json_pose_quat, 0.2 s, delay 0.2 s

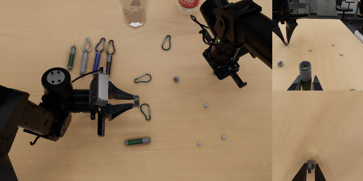R 359 -171 21, -1 0 -100, -89 -45 1, 7. L 264 41 74, 0 -100 -9, -100 0 0, 12. Camera 0 2 864, 35 4 -94, -2 -100 -5
{"right": {"position": [0.359, -0.171, 0.021], "rotation": [0.003, 0.851, -0.525, -0.001], "gripper": 0.007}, "left": {"position": [0.264, 0.041, 0.074], "rotation": [0.479, 0.521, -0.522, 0.476], "gripper": 0.012}}

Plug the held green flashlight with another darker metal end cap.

{"right": {"position": [0.359, -0.170, 0.035], "gripper": 0.000}, "left": {"gripper": 0.000}}
